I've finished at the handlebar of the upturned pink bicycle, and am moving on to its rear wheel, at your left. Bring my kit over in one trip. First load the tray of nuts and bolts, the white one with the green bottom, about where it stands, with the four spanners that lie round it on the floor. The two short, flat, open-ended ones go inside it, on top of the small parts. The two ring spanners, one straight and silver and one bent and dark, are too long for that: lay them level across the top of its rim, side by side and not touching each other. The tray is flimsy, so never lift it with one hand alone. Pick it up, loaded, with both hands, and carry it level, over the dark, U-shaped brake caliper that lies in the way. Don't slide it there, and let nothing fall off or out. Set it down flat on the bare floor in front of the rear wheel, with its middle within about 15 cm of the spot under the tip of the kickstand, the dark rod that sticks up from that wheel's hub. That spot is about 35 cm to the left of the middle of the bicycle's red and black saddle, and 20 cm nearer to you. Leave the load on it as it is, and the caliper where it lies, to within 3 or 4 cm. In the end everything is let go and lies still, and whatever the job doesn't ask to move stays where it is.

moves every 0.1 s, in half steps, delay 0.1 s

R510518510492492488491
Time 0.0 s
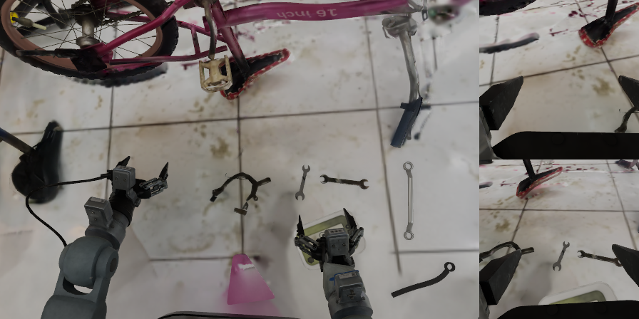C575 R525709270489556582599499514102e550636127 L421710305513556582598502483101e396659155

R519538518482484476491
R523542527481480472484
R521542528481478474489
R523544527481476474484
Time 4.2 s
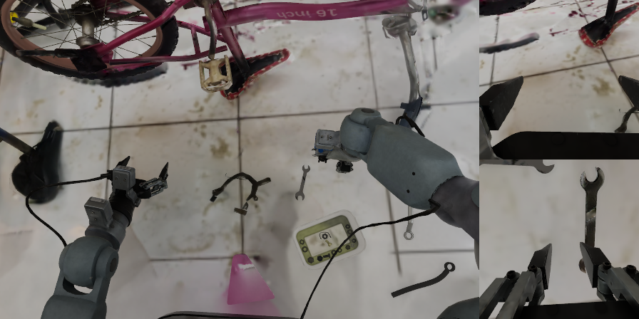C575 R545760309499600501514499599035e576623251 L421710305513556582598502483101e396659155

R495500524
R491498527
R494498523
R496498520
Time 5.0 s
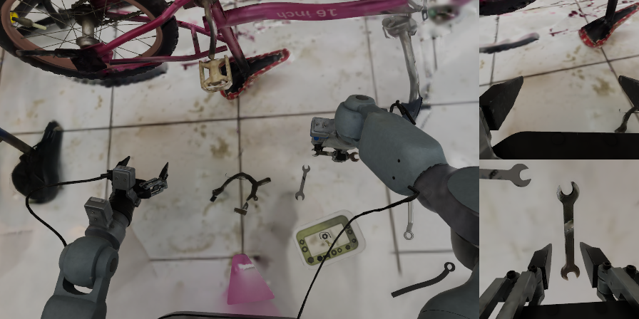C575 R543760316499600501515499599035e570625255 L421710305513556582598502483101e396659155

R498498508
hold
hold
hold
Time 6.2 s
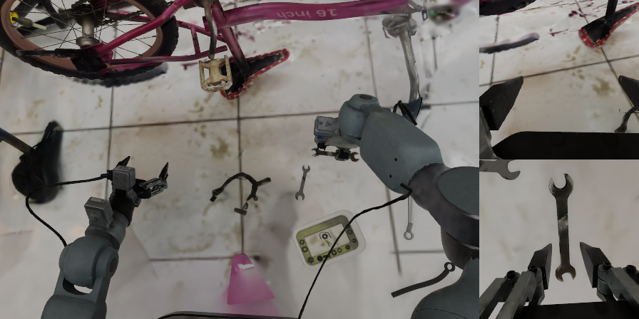C575 R545765317498600501515499599035e567627255 L421710305513556582598502483101e396659155

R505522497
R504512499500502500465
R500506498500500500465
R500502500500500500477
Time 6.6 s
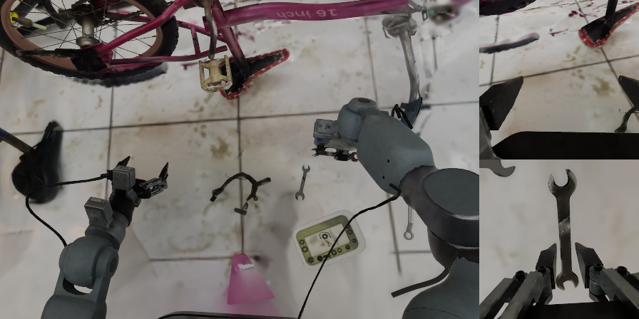C575 R546767317498600501515499599013e564630255 L421710305513556582598502483101e396659155

R500502500500500500488
R500502500500500500488
R500500498500500500488
R498472498
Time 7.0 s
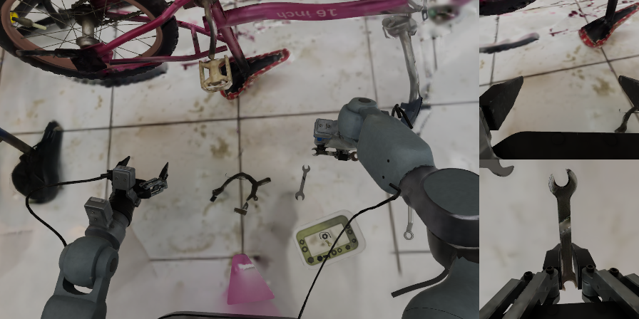C575 R546767317498600501515499599013e566628255 L421710305513556582598502483101e396659155

R498444498
R497412506
R493400503
R491436502
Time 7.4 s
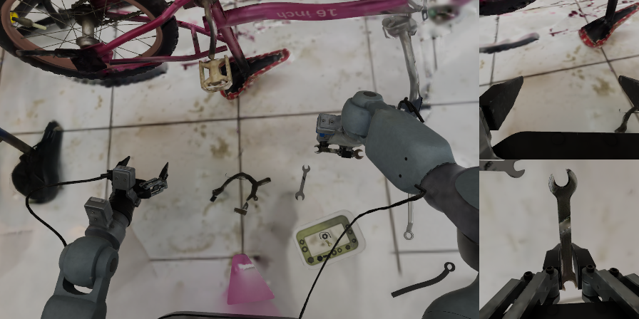C575 R547753317499600501516499599013e573622254 L421710305513556582598502483101e396659155

R492478500
R495500495
R501502496
R501502496
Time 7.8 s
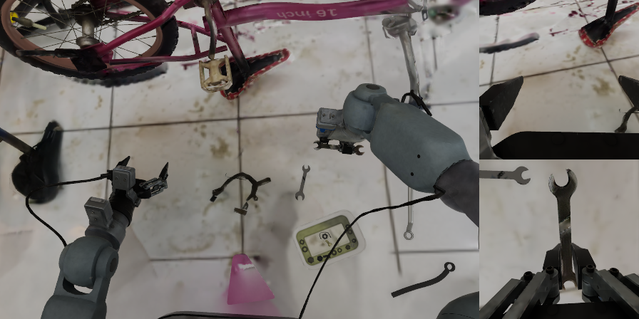C575 R546750317498600501516499599013e576618254 L421710305513556582598502483101e396659155

hold
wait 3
R493500470500492500490
R489498441500486500490
R487498442500486500490
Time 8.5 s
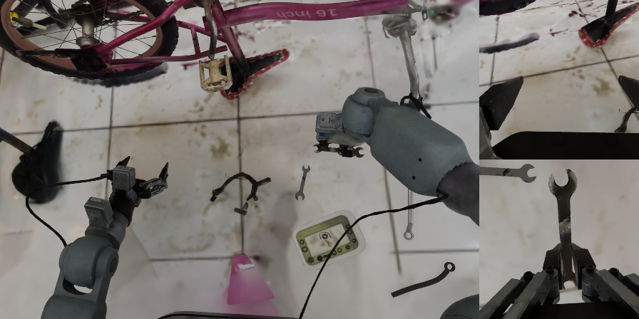C575 R545750312499600501511499599013e579617252 L421710305513556582598502483101e396659155

R482498444500486500490
R480498435500484502490
R482498423498482502490
R487500453500488500490
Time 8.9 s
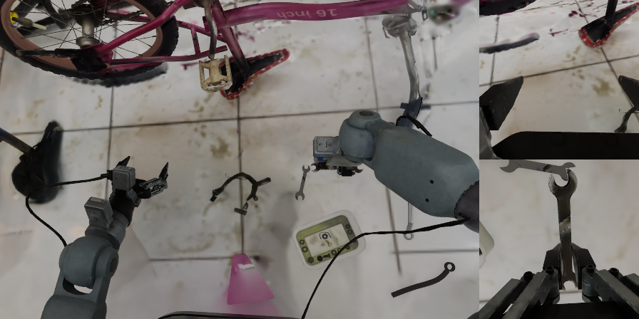C575 R543750299499600501500499600013e584615247 L421710305513556582598502483101e396659155

R485500452500488502490
R487496442500486500490
R486498424500482500490
R483498452500488502490
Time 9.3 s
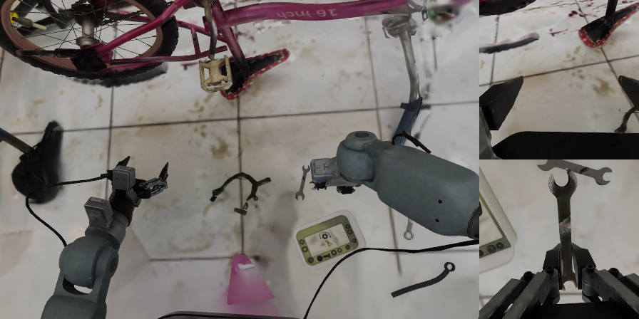C575 R541750288499600502490498600013e588613244 L421710305513556582598502483101e396659155

R485500450498490502490
R487498442500486500490
R484498424500482502490
R487498449500490502490
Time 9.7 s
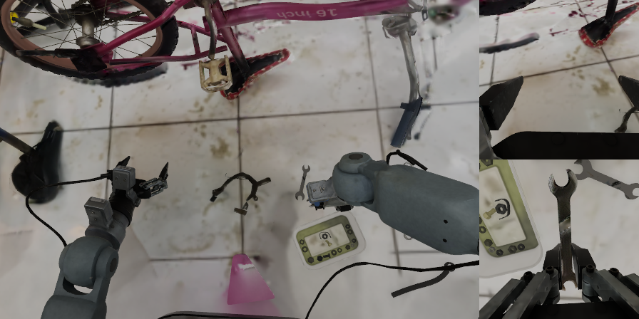C575 R539750277499600501481499598013e591612241 L421710305513556582598502483101e396659155

R487498451500490502490
R486498444500484500490
R484498422498482500490
R487498451500490502490e510504481
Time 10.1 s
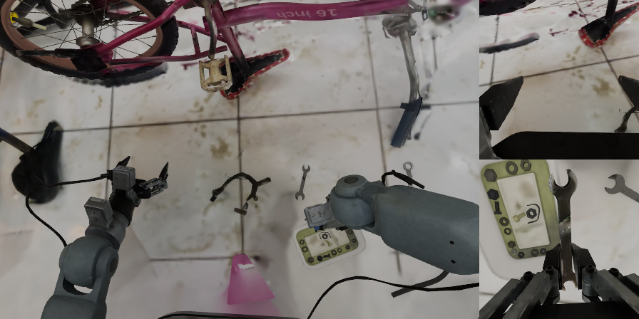C575 R536749266499600501471499596013e593612238 L421710305513556582598502483101e396659155

R489518463500494502490e503516486
R492534470500492500490
R492538466500492500490
R497530473500494500490
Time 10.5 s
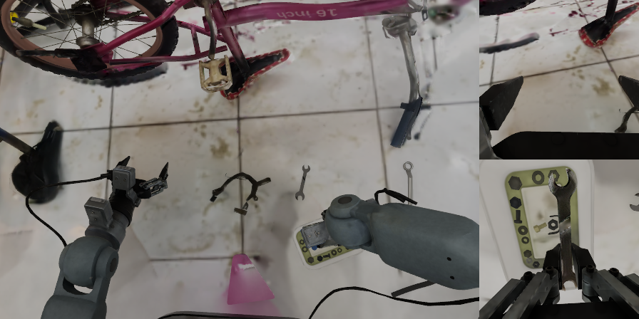C575 R535754259498600501466499594013e593614236 L421710305513556582598502483101e396659155

R499526485
R498524498
R502522502
R504520503
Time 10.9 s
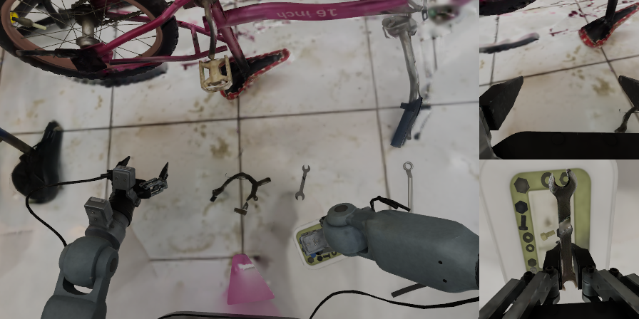C575 R534759257498600501465499594013e592617237 L421710305513556582598502483101e396659155

R502518502
R499516504
R499514504
R499512504
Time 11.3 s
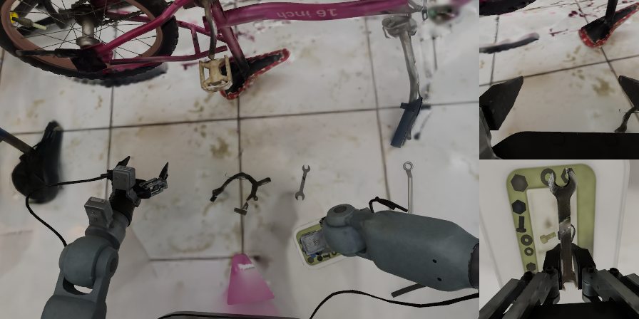C575 R535762256498600500465499594013e590619237 L421710305513556582598502483101e396659155

R499508504500502500514
R499504504500502500514
R499500506500500500512
R501500504
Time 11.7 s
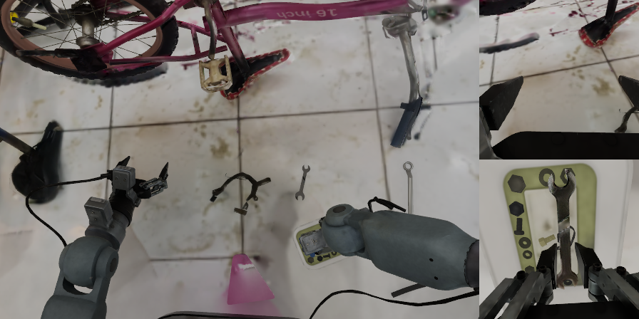C575 R534763256499600500465499594025e590620237 L421710305513556582598502483101e396659155

R499500504
hold
hold
hold
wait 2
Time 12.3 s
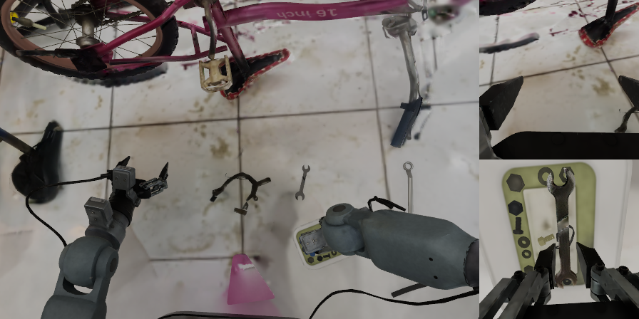C575 R534763257499600500465499594026e591618237 L421710305513556582598502483101e396659155

hold
R500464500
R500428500
R493422515502484502500
R484436521500468502500
R478466541500462500500
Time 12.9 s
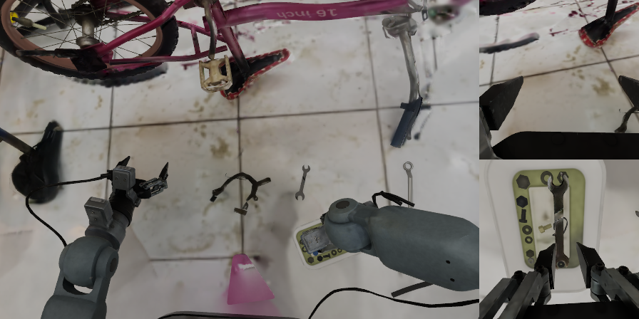C575 R534750260498600500455499589026e592613239 L421710305513556582598502483101e396659155

R473488554500462500500
R476502561500462500505e468504541
R482506564500462498505e469508537
R479508565500464498506
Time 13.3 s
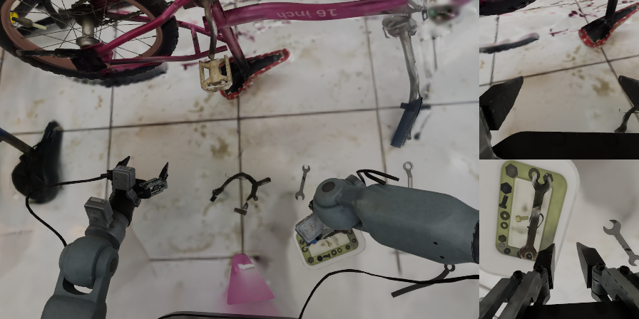C575 R529749269498600499434499575028e588610246 L421710305513556582598502483101e396659155

R477506567502464500500
R481508568502464500500
R484512562500464498500
R492508539500478498500
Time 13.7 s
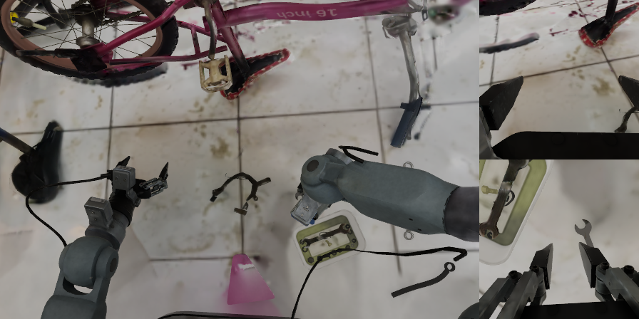C575 R522750284497600499415498552032e579611254 L421710305513556582598502483101e396659155

R498514532500482498500
R497524528500478498500
R490524533500478498500
R499516516500488498500
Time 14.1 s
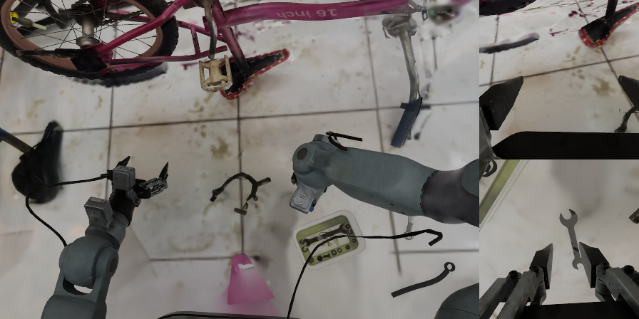C575 R520753290498600499408499539032e573612259 L421710305513556582598502483101e396659155

R502516511500490500500
R501520506498488500500
R498520508498488500500
R499518506500490500500
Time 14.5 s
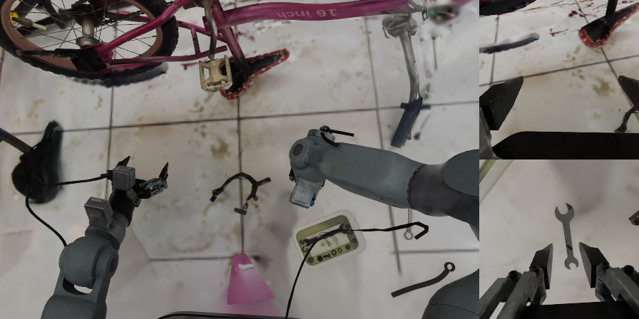C575 R519756293498600499405499531032e570614261 L421710305513556582598502483101e396659155

R503516505500492498500
R502516502500492498500
R499516506500492500500
R502514502498492500500
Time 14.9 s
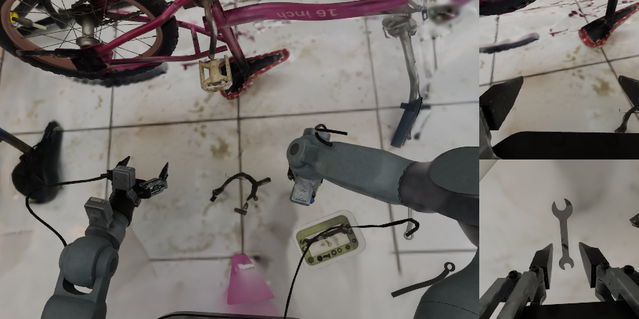C575 R519758295498600499404499526032e567615262 L421710305513556582598502483101e396659155

R502508500
R502504498e503508494
R503504496e505508493
R501504494
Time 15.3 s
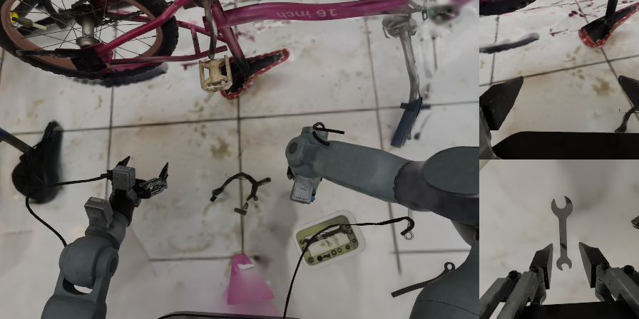C575 R519759295499600499403499524032e566616262 L421710305513556582598502483101e396659155

R503502496
hold
hold
hold
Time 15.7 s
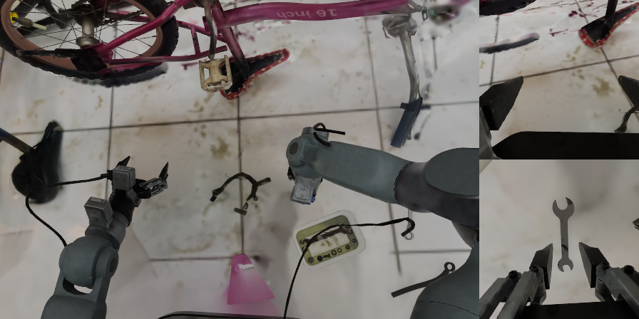C575 R519760295499600498403499524032e566617262 L421710305513556582598502483101e396659155

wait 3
R500520500
R502542500
R502544498
R506534499
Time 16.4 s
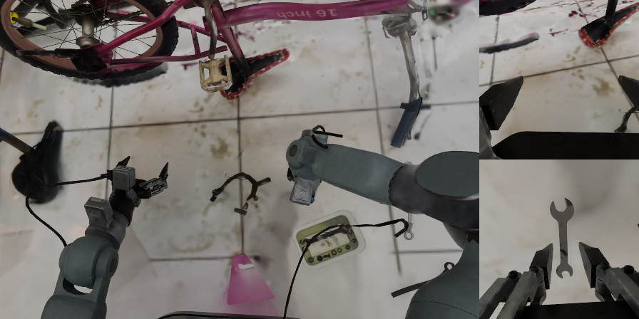C575 R519765295498600498403499524032e564620262 L421710305513556582598502483101e396659155

R506518501500500500468
R504508501500500500468
R504502501500500498478
R502500500500500498490
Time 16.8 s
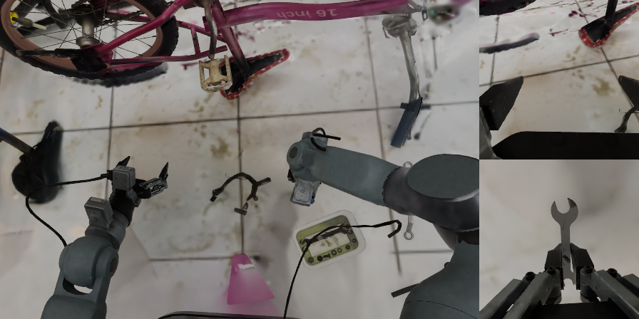C575 R519767295498600499403499524011e563622261 L421710305513556582598502483101e396659155

R502500500500500500490
R502500500500500500490
R502472500
R502444498
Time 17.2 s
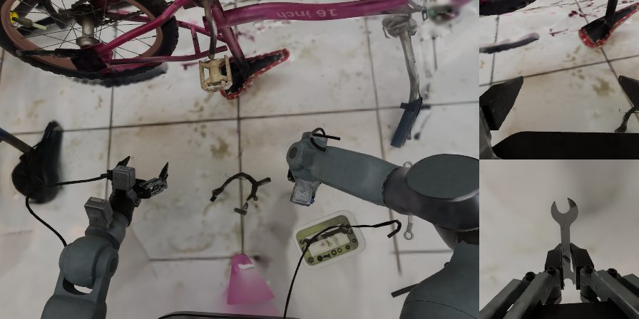C575 R520766294499600498403499524011e565620261 L421710305513556582598502483101e396659155

R497414504
R489398502
R487432504e532468492
R487474504e514494492
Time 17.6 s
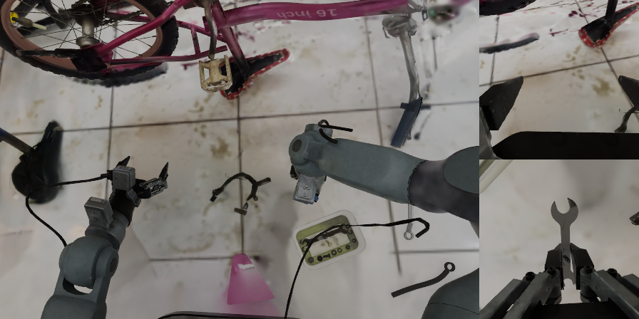C575 R521750296499600499403500524011e570612261 L421710305513556582598502483101e396659155

R493500495
R496500497
hold
hold
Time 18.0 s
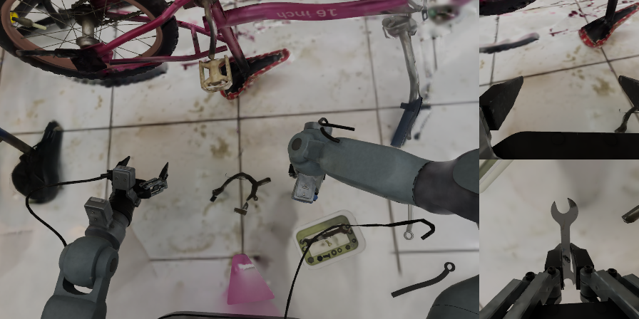C575 R520750295499600499403499524011e573612260 L421710305513556582598502483101e396659155

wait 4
R509500475500514500490
R517498452500530500490
R521500435498536500490
R515500434500534502490
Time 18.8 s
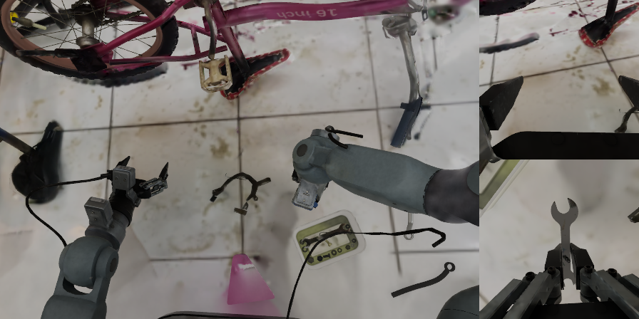C575 R523750288499600499409500540011e577612256 L421710305513556582598502483101e396659155

R514498436500534502490
R517498434500536502490
R514498438500536500490
R514500436500536500490
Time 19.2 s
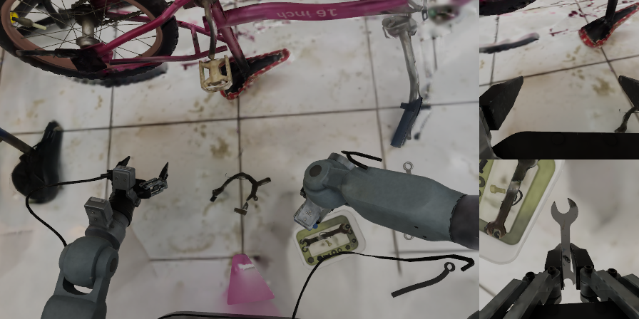C575 R527750276499600500422499563011e585613247 L421710305513556582598502483101e396659155

R514498436500534502490e536512448
R516498436500536502490e538512442
R516498438500536502490
R514498438500536502490
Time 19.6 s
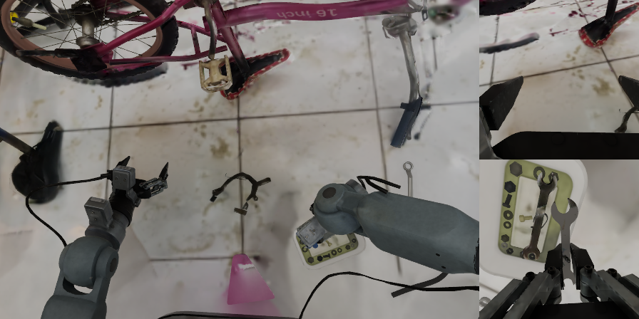C575 R531749263498600500441499581011e592614238 L421710305513556582598502483101e396659155

R518500438498536500490
R516502436498536500490
R511522453500526500490
R508538467500514500490e502528470
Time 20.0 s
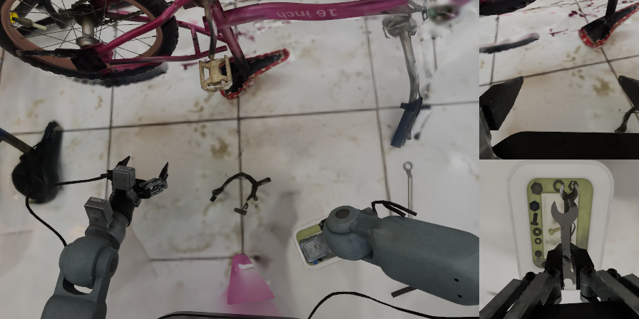C575 R534751252498600500461499592011e596616229 L421710305513556582598502483101e396659155

R508540481500510500490e496530479
R508530489500508500490
R507524497
R504524501
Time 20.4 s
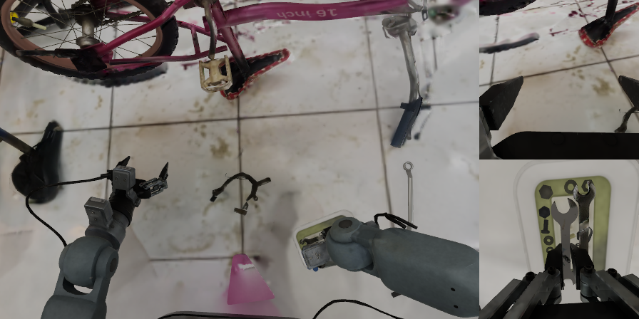C575 R535757249498600500466499594011e596620226 L421710305513556582598502483101e396659155

R502522500
R502518500
R502516502
R502518502
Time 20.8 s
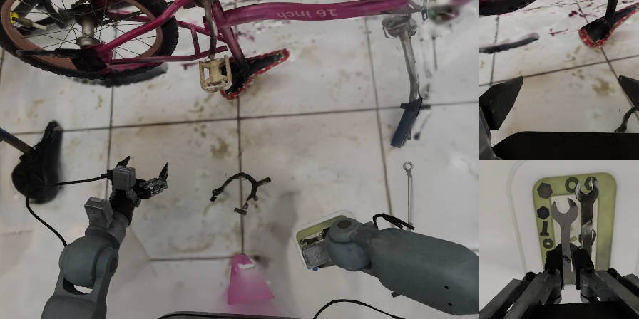C575 R535760249498600500466499594011e595622227 L421710305513556582598502483101e396659155

R502518500
R502514500e496514491
R500508500500500500514e500510490
R500502500500500500514
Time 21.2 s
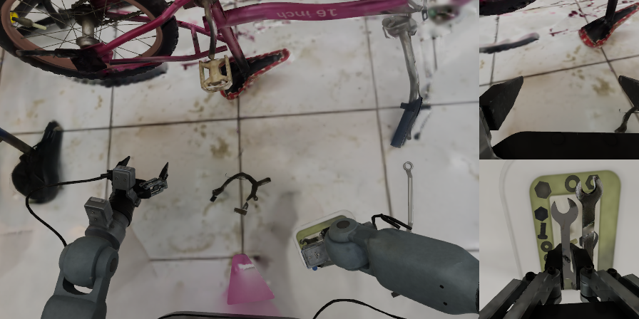C575 R535763249498600500466499594011e594624226 L421710305513556582598502483101e396659155

R502502500500500498512
hold
hold
hold
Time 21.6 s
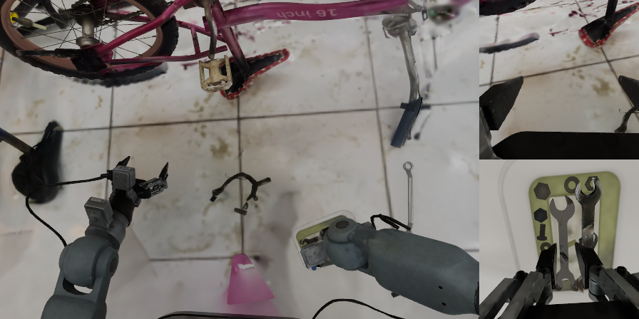C575 R535763249498600500466499594023e594623226 L421710305513556582598502483101e396659155

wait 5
R500466500
R500432500
R522420494501500506500
R540426481500502510500
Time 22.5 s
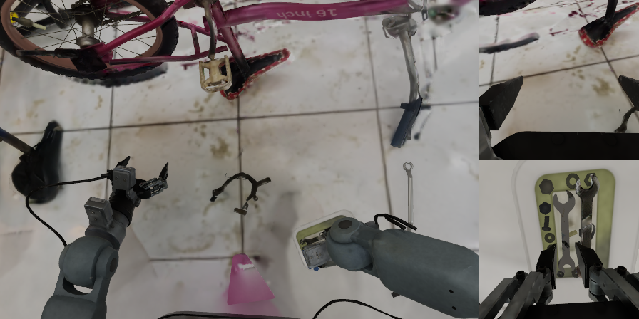C575 R537753249497600500466499594023e598618222 L421710305513556582598502483101e396659155

R563458471498502508500
R558486474498502508500
R562500473
R569504470497502504506e520472451
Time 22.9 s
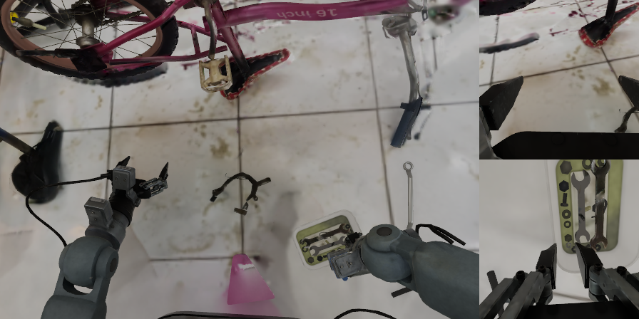C575 R550748244493600499467498595023e605607213 L421710305513556582598502483101e396659155

R567504470497502506506e517472452
R570504475499502506500
R570504477499502504500
R572504473499502504500
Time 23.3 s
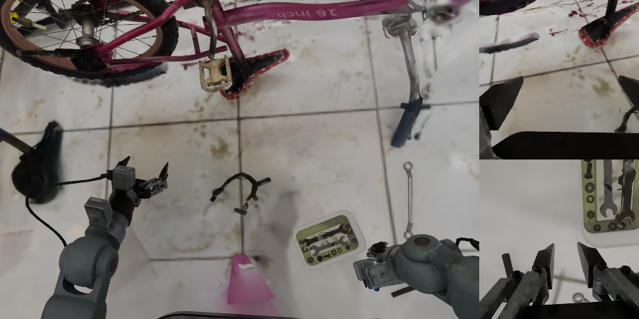C575 R561749238489599498468498595029e608602206 L421710305513556582598502483101e396659155

R569504470497502504500
R573504469497504504505
R570504473499504506505
R575504470497502504500
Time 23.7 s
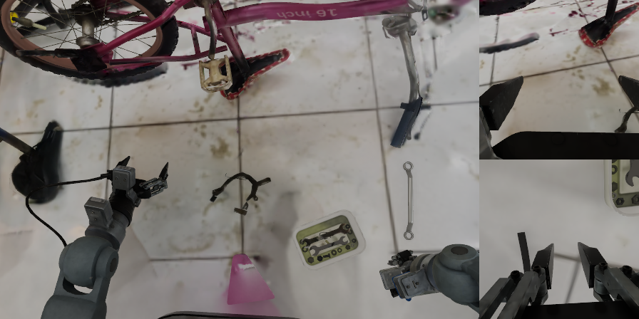C575 R576750232484599497469498595032e610597200 L421710305513556582598502483101e396659155

R573508471497502504500
R570512473499502504500
R568514472497502504500
R547508480
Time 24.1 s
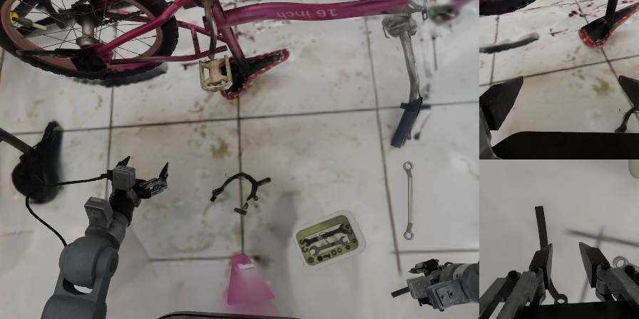C575 R589752227481598495470499595033e610595198 L421710305513556582598502483101e396659155

R535512488500502502500
R524516490
R531518486
R524516490498502502500
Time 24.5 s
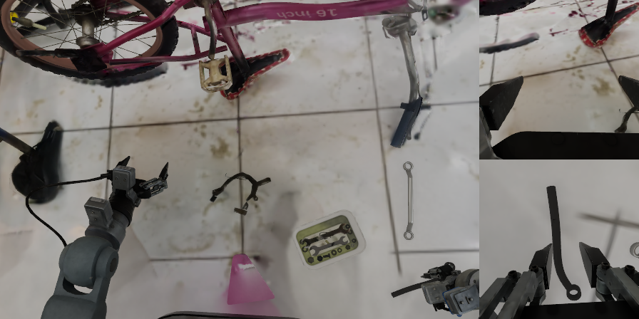C575 R595755225480598496471498596033e610596199 L421710305513556582598502483101e396659155

R518512491
R515510495
R511508494
R509508494500500502500
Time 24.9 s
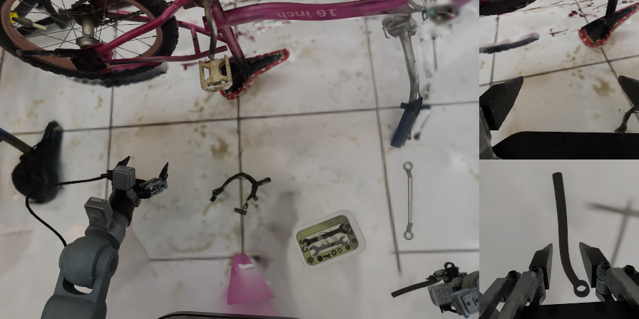C575 R598757223480598495471499596033e609598200 L421710305513556582598502483101e396659155

R511508494
R511506494
R507504497e500506492
Re500506492
